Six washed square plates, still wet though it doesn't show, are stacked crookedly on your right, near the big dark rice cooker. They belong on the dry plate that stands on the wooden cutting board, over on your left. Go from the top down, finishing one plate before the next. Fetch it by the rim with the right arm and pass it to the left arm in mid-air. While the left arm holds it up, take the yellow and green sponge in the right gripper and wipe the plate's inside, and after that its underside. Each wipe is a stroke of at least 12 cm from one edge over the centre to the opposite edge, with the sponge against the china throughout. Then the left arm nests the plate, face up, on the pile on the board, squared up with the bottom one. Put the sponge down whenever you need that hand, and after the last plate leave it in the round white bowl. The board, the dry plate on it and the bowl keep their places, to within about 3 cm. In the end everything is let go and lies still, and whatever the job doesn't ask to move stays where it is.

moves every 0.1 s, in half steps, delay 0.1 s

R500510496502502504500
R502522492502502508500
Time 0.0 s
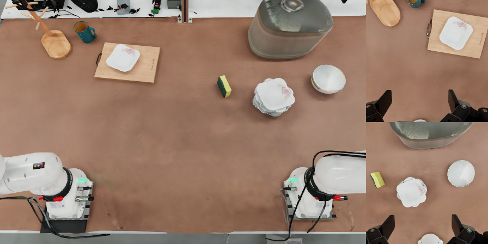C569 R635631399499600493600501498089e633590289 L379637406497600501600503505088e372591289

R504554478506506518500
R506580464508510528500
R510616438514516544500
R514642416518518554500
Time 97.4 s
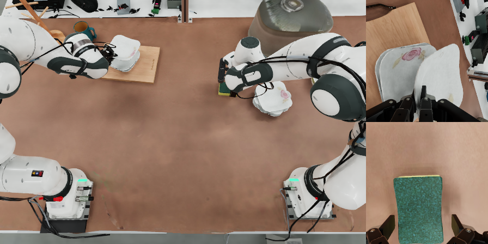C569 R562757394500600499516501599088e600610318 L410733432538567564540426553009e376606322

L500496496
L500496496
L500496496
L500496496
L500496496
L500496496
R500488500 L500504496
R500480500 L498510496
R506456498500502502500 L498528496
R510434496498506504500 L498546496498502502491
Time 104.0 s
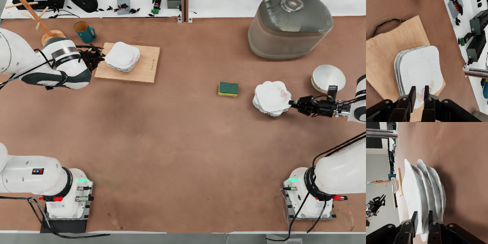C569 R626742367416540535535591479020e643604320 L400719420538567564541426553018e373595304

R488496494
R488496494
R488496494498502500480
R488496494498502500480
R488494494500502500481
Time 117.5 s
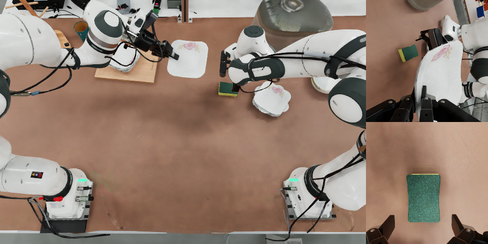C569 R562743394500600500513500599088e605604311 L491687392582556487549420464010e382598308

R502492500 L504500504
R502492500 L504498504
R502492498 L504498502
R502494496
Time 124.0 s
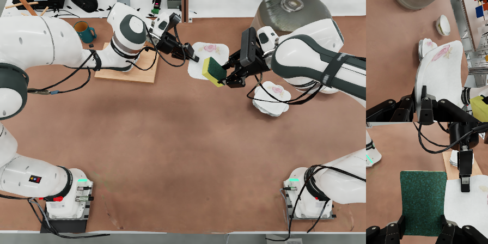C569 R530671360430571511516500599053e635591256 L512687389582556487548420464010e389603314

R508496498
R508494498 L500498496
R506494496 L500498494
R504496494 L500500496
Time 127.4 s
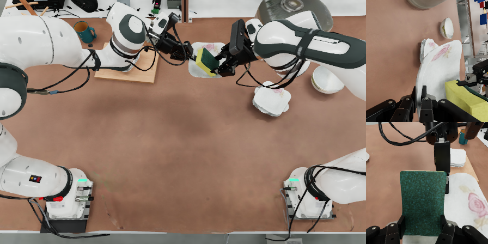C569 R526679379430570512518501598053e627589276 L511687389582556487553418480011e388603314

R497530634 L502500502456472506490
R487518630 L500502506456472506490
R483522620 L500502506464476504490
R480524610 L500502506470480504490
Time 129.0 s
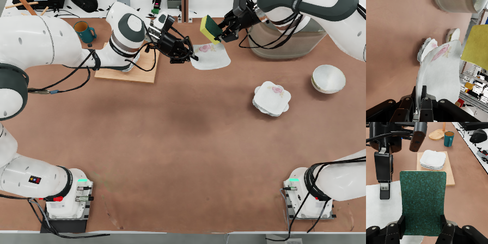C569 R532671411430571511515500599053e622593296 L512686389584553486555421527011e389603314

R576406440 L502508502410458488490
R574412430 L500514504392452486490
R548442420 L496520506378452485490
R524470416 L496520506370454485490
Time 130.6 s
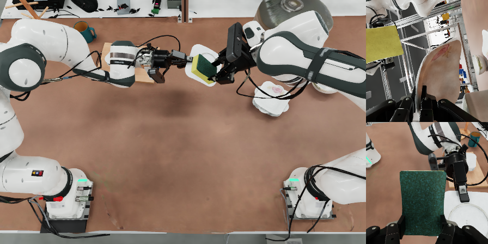C569 R521671361432572510514500599053e631590262 L511685388596477481524597504011e382622337

R478526504500504506490 L504496512416518484490
R480520512500504506490 L504494510438512486490
R478516514502502506490 L502492508462506490490
R478514512 L502490506478504492490
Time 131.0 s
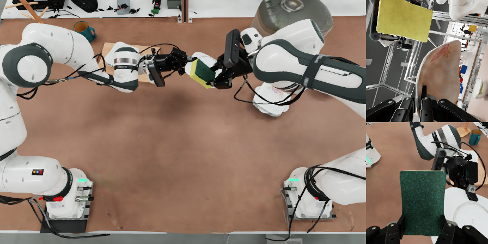C569 R520673360432572510516500599054e631590262 L512686389593466484528591468011e381628342

R478514512 L500490504486502494490
R478514512 L500492502490502494490
R478512512 L500494502492500494490
R478512512 L500494500492500494490
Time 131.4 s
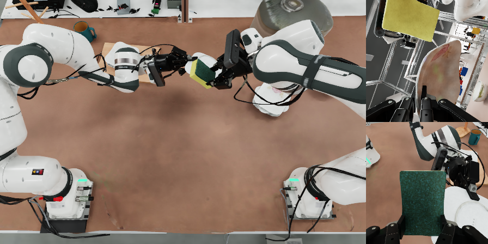C569 R520673360431572511516500599054e631590263 L512685389592465484528590465011e381629342

R480512512 L500498502494500494490
R484510510 L498502502
R488502508 L500504500
R490494508
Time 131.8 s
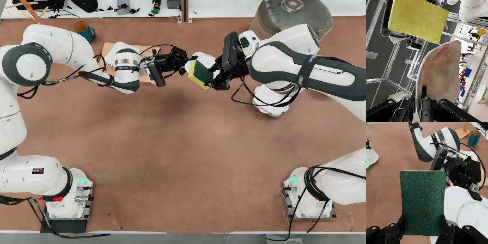C569 R519676361431571511516500599054e630590264 L512685390591462486531587462011e379631343

R492488506 L502500496
R494488504 L502500496
R498494500 L502500496
L500502496
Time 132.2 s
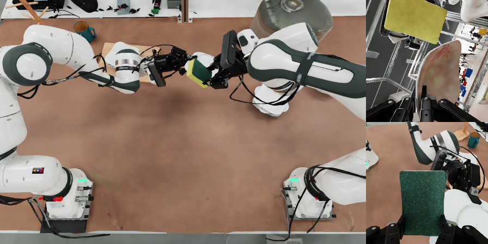C569 R517674362430570512516499599054e629589265 L512684390591461486531587462011e379631344

R504502498 L500504494
R504502498 L500504494
R504502498 L500504494
R504502498 L500504494
R504502498 L500504496
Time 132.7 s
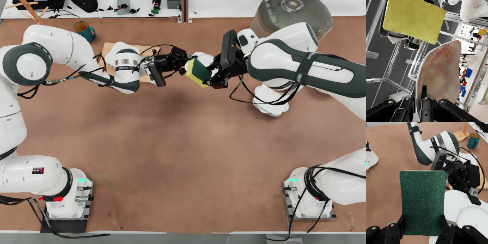C569 R517674362430570512516499599054e629589265 L512684390591462486531587462010e379631344

R504502498
R504502498
R504502498
R504502498
R504502498
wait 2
R506520502
R506536504
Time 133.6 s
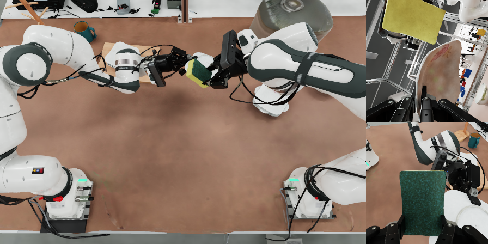C569 R517675361430571511516500599053e629589266 L512685389591462485530588463010e379631344

R504552508
R498560512
R496546514
R494528510
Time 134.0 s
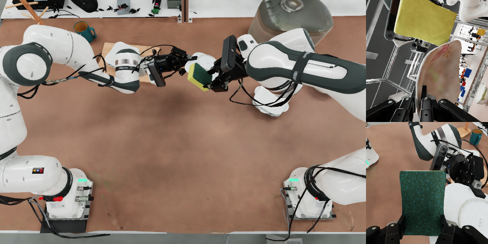C569 R518682362430570510516502599053e628589268 L512686390592463486530588463010e379631344

R498512518 L502494496502500500490
R504502526 L502488496504500498490
R514498546 L502486496510498496490
R524492562 L502488496514494496490
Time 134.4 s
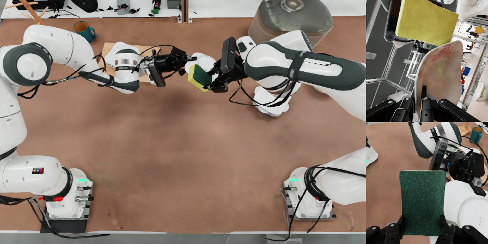C569 R519683363430570510516502599053e627589270 L512686390592464486530589466010e379631344

R528496576 L502490494520492494490
R528502584 L502494494524492494490
R526510594 L500494494522492494490
R522516602502496494490 L500496496518492494490
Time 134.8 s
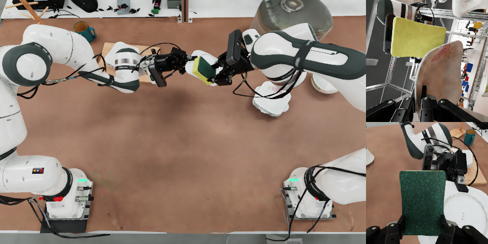C569 R524681371428569511517502598053e627589273 L512685390592464485533592478010e379631343

R518520612502496494490 L500496494516494494490
R512520614502496494490 L500496498514494496490
R508516614502496494490 L498496500512494496490
R508512612502494494490 L496496500512494496490
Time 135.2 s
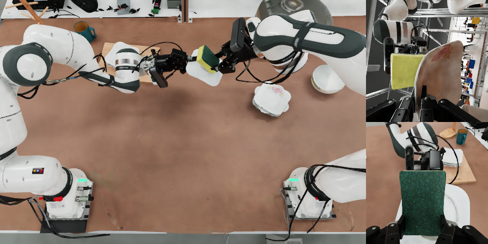C569 R527682386429569512518502598053e624590282 L512685389592464485534593486010e379631343

R506506610502494494490 L496496500518492494490
R504500608502494494490 L496496500524490494490
R496502602504494494490 L496496500530488492490
R490504598502496494490 L496496500534486492490
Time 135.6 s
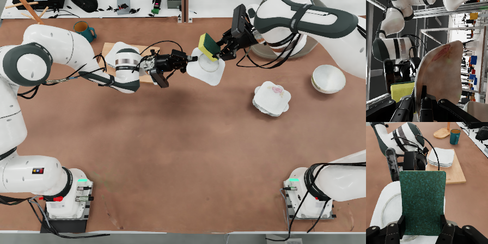C569 R529682400429569512517501598053e622592292 L512685389592464485536593497010e379631343

R484508592502496494490 L496498500534486492490
R480512590500496494490 L498496500532488492490
R482504586500498494490 L500494498526490492490
R486492580 L500494496524490494490
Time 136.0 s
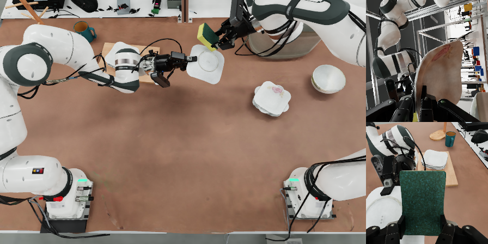C569 R528681411429569512516500599053e619595301 L512685389592463485539591515010e380631343

R492474566 L500498500516492496490
R500460556 L498500504510494498490
R516466538 L488502508512496504490
R530478526 L480504512518496508490
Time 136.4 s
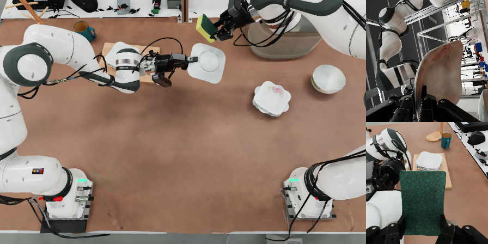C569 R527678419428569511516500599053e618597306 L513684389592463484540589521010e380630343

R568496516498500492490 L458508520542494522490
R602506510498500492490 L438514528562492536490
R626534499498498482490 L414518540588490552490
R638560483498498470490 L394516544606490562490
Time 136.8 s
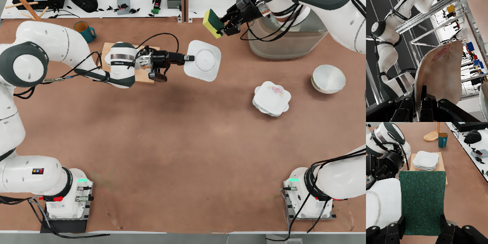C569 R539678423429570511517502599053e620597307 L506686392596480478528584546010e379623337

R620608457494498452490 L380516543618498569490
R594644434492496438490 L372518539622508571490
R570670424490498428490 L370524539620520569490
R556684426492500424490 L374532541618532567490
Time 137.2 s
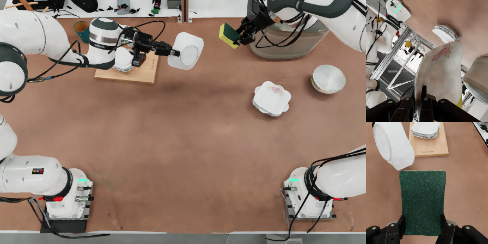C569 R557698417450586505515503599053e621597308 L489687399593529477508546589010e378608324

R546692434494502424490 L370542549620538559490
R544696444494500426490 L364548557620540549490
R538686462498500438490 L346560565624538537490
R532674478500500450490 L332566567622536531490
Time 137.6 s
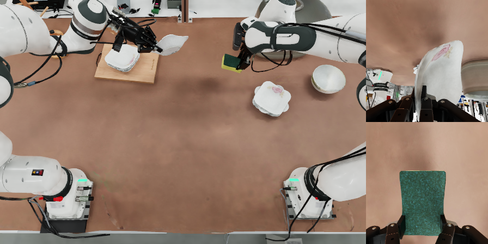C569 R563723406482598499516504599053e617600311 L472690406578562488520495598010e378601314

R520614498504500468490 L366556543588524522490
R510592508506500482490 L356558541584518524490
R502544518508500490490 L396540530560510516490
R500548520508500492490 L388542540566508518490
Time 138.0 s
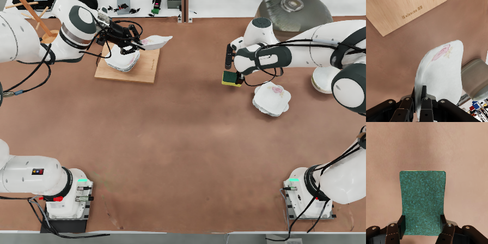C569 R567746402497600496516504599053e610607319 L450699416568572514538449577010e376597307

R496530520508498492490 L402536534556504516490
R494538520508498494490 L370552547558490522490
R490544520508498494490 L352564555556478526490
R490534520508498494490 L372558543544478522490
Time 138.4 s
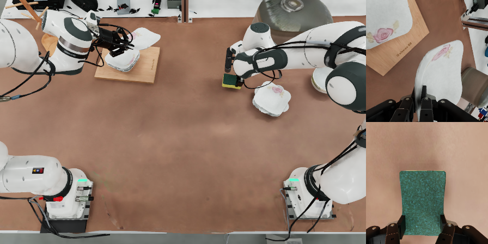C569 R568751402498600496517504599053e609609322 L433705424561570538543431558010e375596305

R490526520508498494490 L382578535526470518490
R488518520508498496490 L392592540516460512490
R488508520508498496490 L420582536508466508490
R488504520508498496490 L442592534502472506490
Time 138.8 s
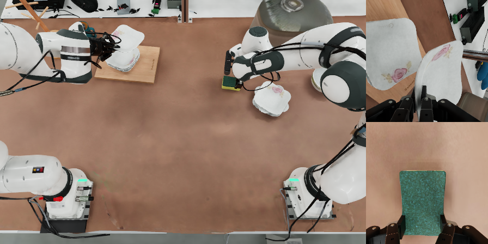C569 R568755402498600496517504599053e608611323 L418712426549568555540427555010e374597307

R488500520508498496490 L456596536498476502490
R488500520508498496535 L468586534498482500490
R488500518508498496535 L476576528498488502490
R488500518508498496535 L486556522498492502490
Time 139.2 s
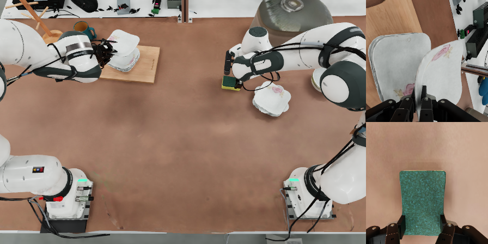C569 R568755403498600497516503599061e608611324 L412724429543568560535426558010e374601315

R488502514506498496528 L494536516498494502490
R492502508504500498515 L496524512
R496502506 L496518510
L494518508
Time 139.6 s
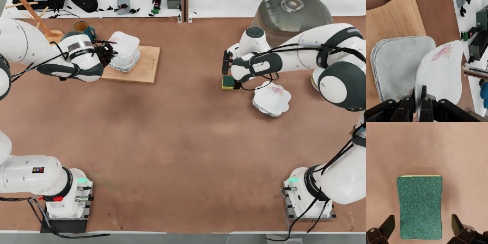C569 R566755404499600500516500599088e607612324 L412726430543568560535426558010e373603318

R504500502 L492520506
L492520506
L494516506
L498512504
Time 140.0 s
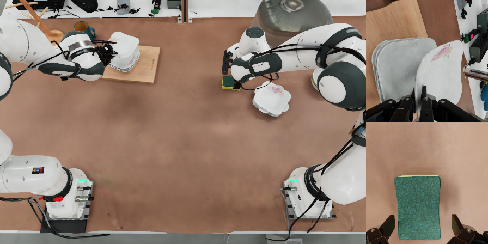C569 R567755405500600500516500599088e607612324 L412728431541568560534427559010e374603319

L500504504
hold
L500496498
L500496498
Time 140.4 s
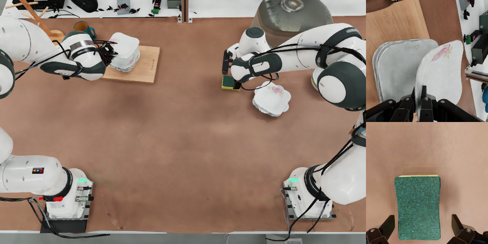C569 R567755405500600500516500599088e607612324 L412729431540569560534427560010e374604320

L500496496
L500496496
L500496496
L500496496
L500496496
L500496496
R500490498 L500504496
R500482498 L500510496
R502462494502502496500 L500528494500502498490
R502440490506506494500 L500546494
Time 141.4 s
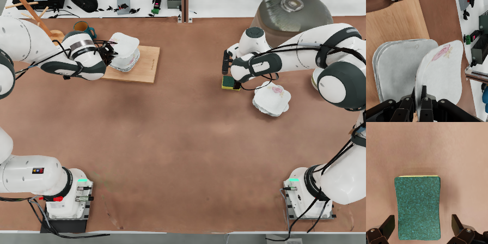C569 R567755405500600500516500599088e606611323 L411729431540569561534427560010e374605321

R504422472518518484500 L502556494
R508412450526528478500 L504560496
R512426424534538470500 L506548500
R512446418532534474500 L506532504
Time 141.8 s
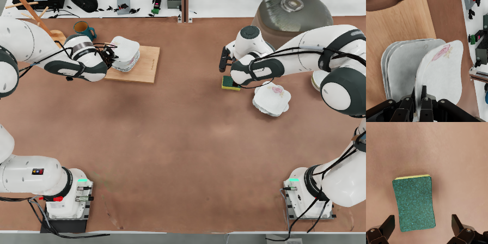C569 R566745404512598513528484595088e604607316 L411736429540569560534428560010e374606322

R516462412534538474500 L506520508
R522474428528534478500 L506512512
R528478426534540472460 L506508512
R528478440530536476460 L506510512
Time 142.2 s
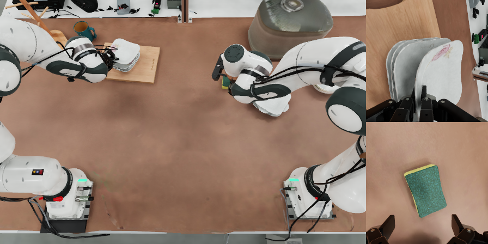C569 R566741394529592527541462583088e600603305 L411737429540569560534428560010e374607324

R526474426542548466460 L506510510
R526472410554558456460 L508508512500502496514
R524472398566568446464 L508504514500502496508
R520484404568566446474 L502500504500502498508
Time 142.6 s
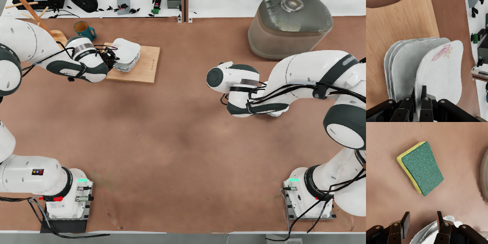C569 R570737381556575536552434555032e593604298 L412738430541568560534427560017e374607324

R516500422566564446489 L496496494
R524524452552554454500 L488490480
R534544468538548462500 L482482466
R540554484522534476500 L474472450
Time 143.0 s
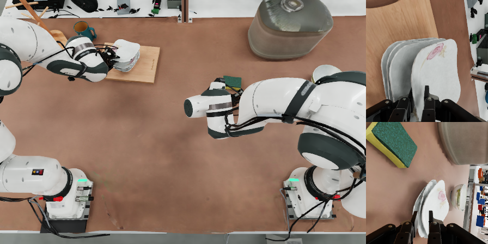C569 R573736370581546538543411515020e580613294 L411737430541568560534427560018e374607323

R544554494510524486500 L468460436
R538540494502518492500 L466436430
R532526492496514498500 L466418428
R520516488494512500500 L472402434
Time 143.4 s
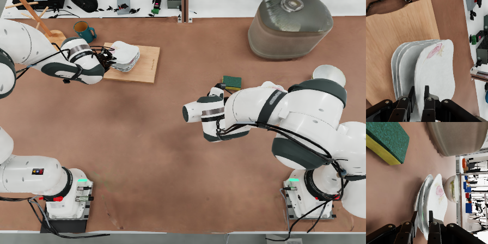C569 R578742372586537536537407505020e572621295 L407732425540568561534427559018e374602317

R512512486492510502500 L480396438
R510512484492510502500 L486410446
R510512482492510502500 L490430450
R510512482492510502500 L490462456
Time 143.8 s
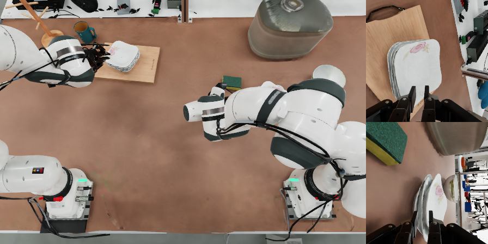C569 R578742372586537536537407505020e572622296 L405717422541567562533426558018e373596306

R510512482492510502500 L492488464494502500500
R508510486492508502500 L492502470494502500500
R506508490492504500500 L494508476494502500500
R502506494494502500500 L494506478494504500500
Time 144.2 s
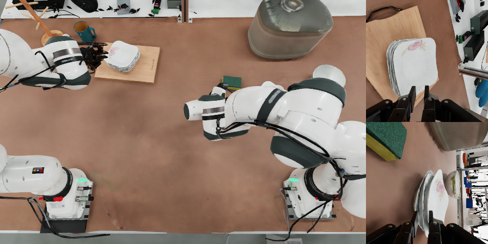C569 R580743371587538532539408505020e572622296 L405715420541567562533426558018e374594301

R498504496 L494506478494504500500
R496502496 L494502482
R496502498 L496498486
L498494492
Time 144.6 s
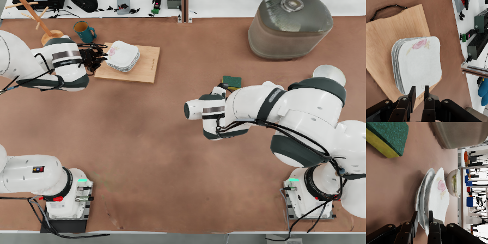C569 R580743370587539531539408506020e572622297 L404717418542569559533427560018e373594301

L502494496
L502496498
hold
hold
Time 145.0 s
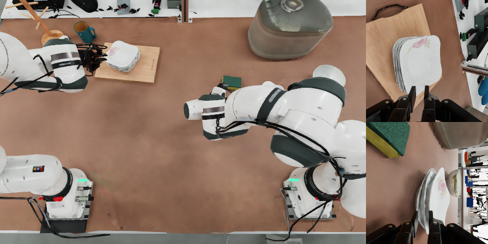C569 R580743370587539531539408507020e572622297 L404716417542568559534427560018e373594299

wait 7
R508500504
R514500506
R532502514502502500500
R548504520
R558504524
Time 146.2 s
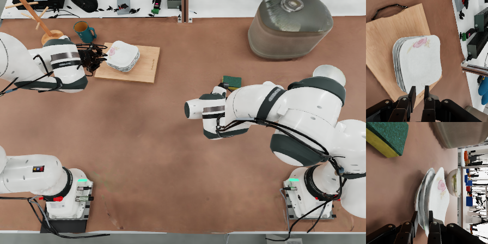C569 R582744371588539529539408506020e572622298 L404715417542568559534427560018e373594299

R562506524
R550504522
R540502518504492502500
R524500514504492502500
